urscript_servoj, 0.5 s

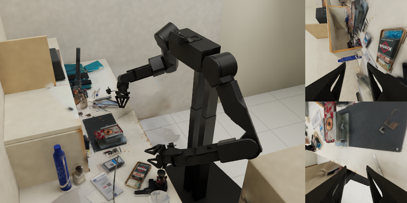R joints 27 31 -21 -94 -64 17 68, 330 -382 108, 34 45 -83, -5 -87 -49, 49. L joints 2 -42 -47 95 -66 8 13, 437 119 151, 55 -78 -29, -11 27 -96, 54. Torso joints 0. Base. Camera 1020 1111 1261, -43 -70 -56, -85 52 0
servoj([0.4685, 0.5324, -0.3726, -1.6335, -1.1246, 0.3020, 1.1808]) # right
rq_move(129) # right
servoj([0.0339, -0.7407, -0.8160, 1.6643, -1.1453, 0.1385, 0.2226]) # left
rq_move(118) # left
set_torso([0.000])
set_base([0.000, 0.000, 0.0000])

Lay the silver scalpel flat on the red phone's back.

servoj([0.4996, 0.5891, -0.3443, -1.6878, -0.9735, 0.3165, 1.1852]) # right
rq_move(130) # right
servoj([-0.0476, -0.9046, -0.7477, 1.7082, -1.0356, 0.2137, 0.2432]) # left
